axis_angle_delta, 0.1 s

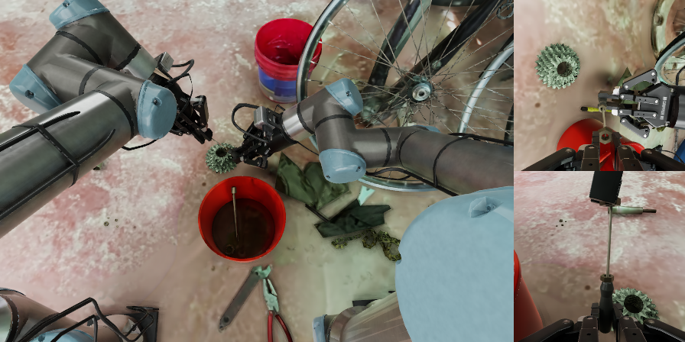R 429 20 110, 0 70 -71, 100 0 -1, 17. L 427 93 213, -23 -53 -82, 0 -84 54, 16. Camera 78 5 765, 42 -4 -91, -5 -100 2

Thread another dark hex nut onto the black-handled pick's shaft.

right rotation: -0.08 0.99 -0.06 0.1; gripper: 0.0
left position: 0.0 -0.3 -0.5; gripper: 0.0
